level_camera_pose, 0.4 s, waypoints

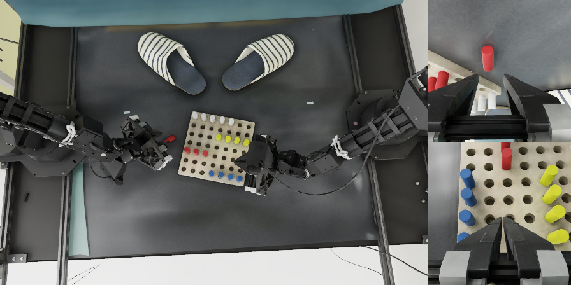R 62 831 130, -73 67 17, 23 0 97, 0. L -148 829 196, 37 87 32, -65 -1 76, 28. Camera 875, 0 98 22, 100 0 0
R516708283427567517523500597000 L463707299537587532435499576028

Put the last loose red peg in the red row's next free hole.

R516709281427567516521500598000 L464716298539587531437500578028
